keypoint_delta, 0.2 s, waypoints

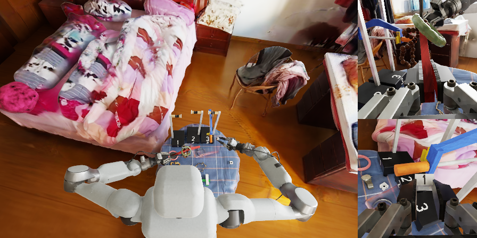R 262 1202 589, -75 37 55, 46 -30 83, 21. L -29 1196 476, 95 5 32, 32 0 -95, 10. Camera 1442, -1 84 54, 100 1 0

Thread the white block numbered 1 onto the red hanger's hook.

R486484496499485505476495471 L500500500496501509503501490
